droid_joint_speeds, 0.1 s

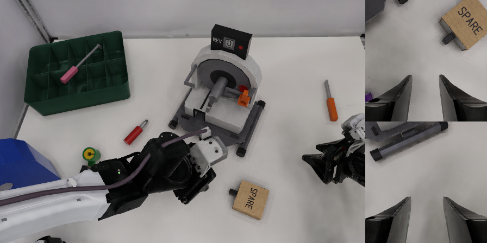R joints -17 62 15 11 -49 -27, 269 -265 85, 73 57 -38, 61 -79 -2, 44. L joints -53 82 38 2 8 2, 197 2 86, 33 -69 -65, -87 -49 7, 34. Camera -3 6 703, 50 7 -86, 4 -100 -5

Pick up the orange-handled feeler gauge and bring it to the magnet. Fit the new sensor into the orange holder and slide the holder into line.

[-0.12, 0.55, 0.02, 0.92, 0.23, 0.39, 0.48, -0.13, -0.01, 0.11, -0.29, -0.55, -0.61, 0.60]
